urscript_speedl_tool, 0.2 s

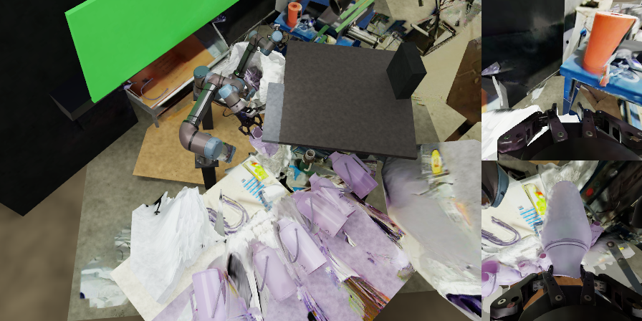R 115 1731 1056, 60 59 -54, 80 -37 48, 57. L 302 2108 2188, 7 71 70, 100 -3 -7, 48. Camera 2481, 1 89 46, 100 -1 0

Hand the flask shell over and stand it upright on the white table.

speedl(in_tool([-0.018, -0.081, 0.027, 0.52, -0.16, 0.20]), a=5) # right
rq_move(205) # right
speedl(in_tool([0.000, 0.000, 0.000, 0.00, 0.00, 0.00]), a=5) # left
rq_move(115) # left
